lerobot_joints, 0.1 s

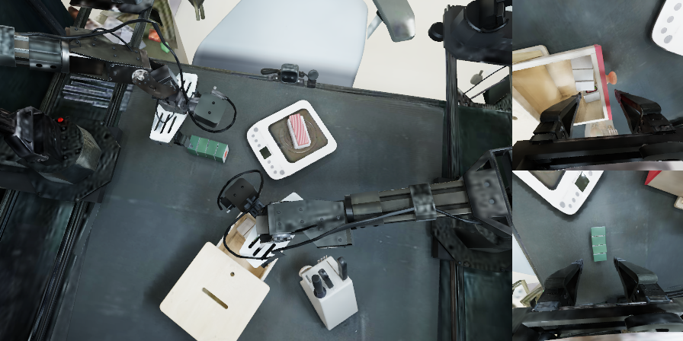R joints 22 -13 44 -11 47 40, -86 -187 96, 5 26 -97, 99 -17 0, 60. L joints 13 27 -4 0 68 46, 110 26 60, -1 2 -100, -83 55 2, 65. Camera 178 -6 745, -29 -4 -96, -16 99 0
{"right_j1.pos": 21.5, "right_j2.pos": -13.2, "right_j3.pos": 43.6, "right_j4.pos": -11.2, "right_j5.pos": 46.6, "right_j6.pos": 39.8, "right_grip.pos": 91, "left_j1.pos": 13.5, "left_j2.pos": 27.4, "left_j3.pos": -4.2, "left_j4.pos": -0.2, "left_j5.pos": 68.2, "left_j6.pos": 46.0, "left_grip.pos": 100}

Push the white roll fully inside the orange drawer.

{"right_j1.pos": 21.5, "right_j2.pos": -13.2, "right_j3.pos": 43.6, "right_j4.pos": -11.3, "right_j5.pos": 46.6, "right_j6.pos": 39.8, "right_grip.pos": 91, "left_j1.pos": 13.6, "left_j2.pos": 25.6, "left_j3.pos": -7.2, "left_j4.pos": -0.2, "left_j5.pos": 72.0, "left_j6.pos": 46.1, "left_grip.pos": 100}
